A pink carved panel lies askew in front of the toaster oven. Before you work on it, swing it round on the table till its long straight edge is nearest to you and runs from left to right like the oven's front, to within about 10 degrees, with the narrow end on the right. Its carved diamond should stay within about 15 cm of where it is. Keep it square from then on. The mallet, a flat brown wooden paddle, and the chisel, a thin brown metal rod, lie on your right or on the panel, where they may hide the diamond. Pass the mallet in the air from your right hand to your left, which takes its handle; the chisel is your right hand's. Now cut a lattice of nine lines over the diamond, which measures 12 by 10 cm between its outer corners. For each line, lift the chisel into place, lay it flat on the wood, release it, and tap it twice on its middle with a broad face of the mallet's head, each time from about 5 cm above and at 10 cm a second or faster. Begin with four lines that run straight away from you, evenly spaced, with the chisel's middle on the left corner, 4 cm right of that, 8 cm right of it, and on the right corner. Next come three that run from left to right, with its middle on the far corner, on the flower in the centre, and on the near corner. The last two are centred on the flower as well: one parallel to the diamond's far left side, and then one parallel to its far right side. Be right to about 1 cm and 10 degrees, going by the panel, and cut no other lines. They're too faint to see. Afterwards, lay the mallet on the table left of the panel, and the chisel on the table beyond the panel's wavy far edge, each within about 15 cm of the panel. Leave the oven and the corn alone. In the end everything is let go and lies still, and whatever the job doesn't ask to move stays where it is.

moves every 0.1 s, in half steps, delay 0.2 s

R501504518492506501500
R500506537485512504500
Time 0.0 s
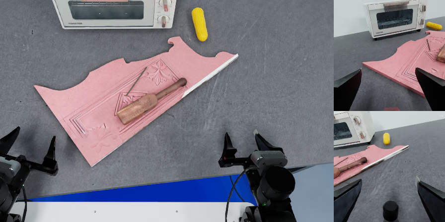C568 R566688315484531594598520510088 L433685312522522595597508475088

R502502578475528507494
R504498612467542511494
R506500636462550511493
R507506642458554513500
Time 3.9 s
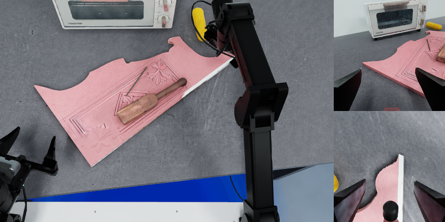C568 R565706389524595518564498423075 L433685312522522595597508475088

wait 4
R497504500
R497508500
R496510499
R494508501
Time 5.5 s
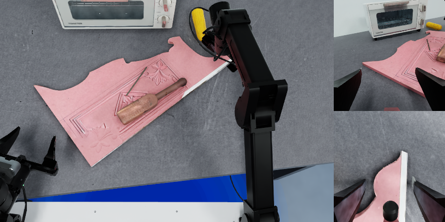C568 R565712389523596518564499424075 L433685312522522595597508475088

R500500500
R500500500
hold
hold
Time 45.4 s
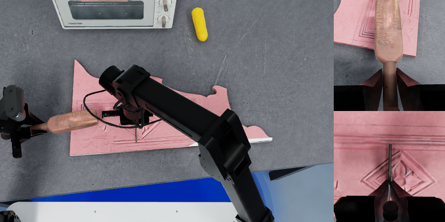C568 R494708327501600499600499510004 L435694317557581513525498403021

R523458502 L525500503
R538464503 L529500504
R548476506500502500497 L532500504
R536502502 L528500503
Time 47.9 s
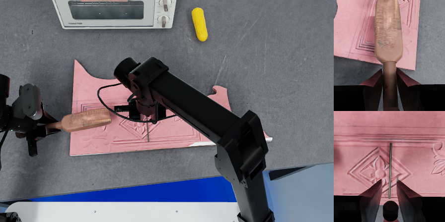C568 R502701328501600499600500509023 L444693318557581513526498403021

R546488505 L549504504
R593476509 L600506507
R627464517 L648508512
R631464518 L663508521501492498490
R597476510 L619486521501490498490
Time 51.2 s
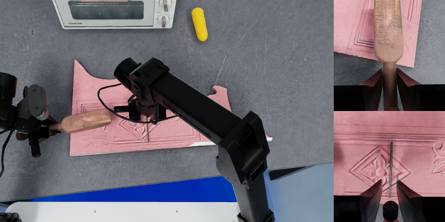C568 R502701327500600499600500509023 L444694317549586512527498404021

R503502500
hold
hold
hold
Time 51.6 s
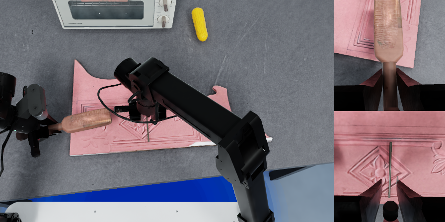C568 R503701327501600499600499509023 L444694317550586512527498404021

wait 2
R500522500
R500544500500498500500
R499544502500498500490
R496530505502498501490
R496512505503498502480
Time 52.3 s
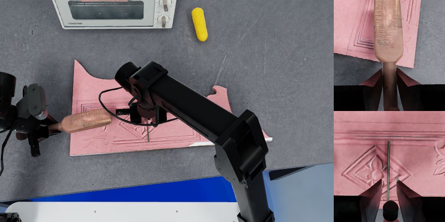C568 R503707327502600498600498509020 L444694317550586512527498404021

R498504503502498501486
hold
hold
hold
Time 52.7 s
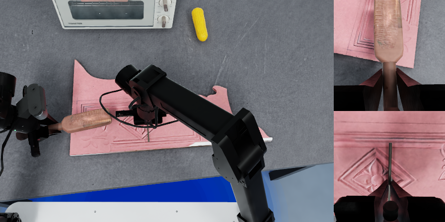C568 R503708327501600499600499509004 L444694317550586512527498404021

hold
R499494502 L506500499
R499486502 L510500500
R513470502 L520500503
R525460503 L528500506
R541466505 L531502508
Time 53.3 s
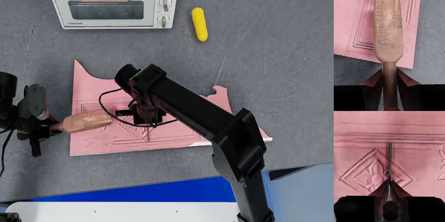C568 R503707327502600499599498510004 L446694317551586511526497404021

R548478509 L531502508
R536500505 L526502509
R520514503 L521502508
R504520501 L510504507
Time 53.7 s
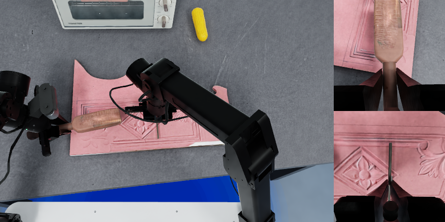C568 R512704329503600498600497509004 L453693318552585510525496403021

R499520502 L504502508
R495512504502500504514 L498502506
R496506502502500504505 L498502506
R497500500500500503518 L495502506
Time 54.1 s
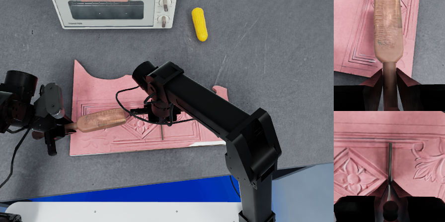C568 R513707329502600499600498510008 L454693318552585510526496404021

R497494500500500503513 L495502506
R497468500500500503510 L498502506
R497444500
R498454499
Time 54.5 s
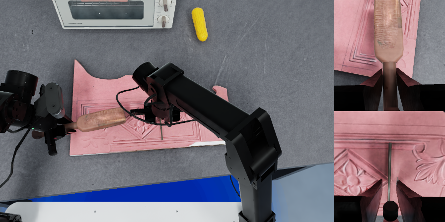C568 R513707329502600499600498509023 L453694318550586511527497404021

R498476496
R499494494
R497496498
R497496498
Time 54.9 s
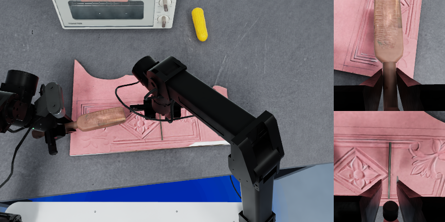C568 R513702329502600499600498509023 L453694319550586512527497404021

R497496498
R497496498
R498496499
R498496499
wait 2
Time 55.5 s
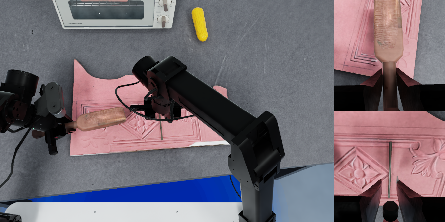C568 R512701329501600499600499509023 L454694319550586512527497404021

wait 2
R545488506 L549504504
R592476511 L600506509
R629466518 L648508515
R635468516 L664508524
R601478508 L618486523503494500490
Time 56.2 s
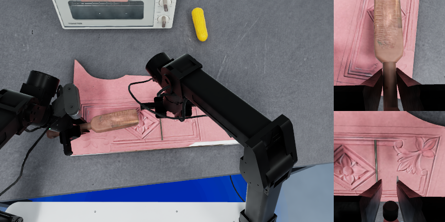C568 R529696331500600499600500508023 L474696319550586509524497403021

R566486504 L564462518503494500490
R527496500 L515524514501494506490
R513500500 L500602503497496510490
R504502498 L491600498496496512490
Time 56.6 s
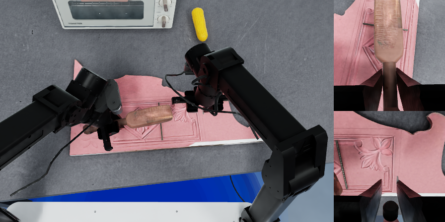C568 R540693332500600499600500509023 L487693322551585512525499403021

L495538504
L502470511506498499490
L499444504
L499424504
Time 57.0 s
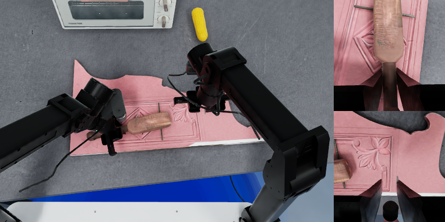C568 R541693332500600499600500509023 L486705321546588509526497404021

L497422500
L495512496498500506490
L494596495496500512490
L492596497496500512490
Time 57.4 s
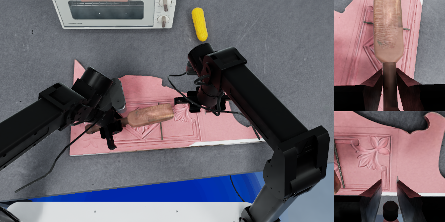C568 R541693332500600499600500510023 L487693322547587511526498404021

L495540504502500507490
L502470511507500500490
L498444506
R471508499 L460436500
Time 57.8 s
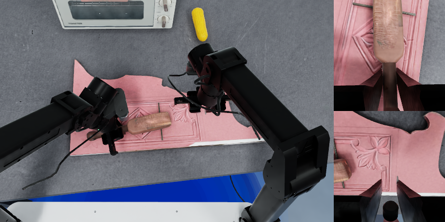C568 R541693332500600499600500510023 L486705321542590508526497404021

R442516494 L419448492
R393528490 L365476484
R364536492 L339496478
R378534494 L368504480
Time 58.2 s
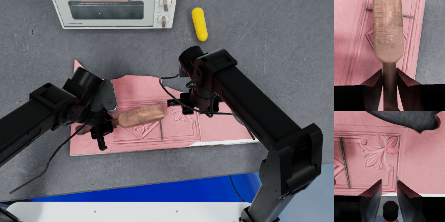C568 R528697330501600499599499512023 L469694321542590511528499404021

R408526494 L411504482498506499490
R454514498500506500500 L464500485500508497490
R483506502 L488500489500506497490
R496502502 L502500491
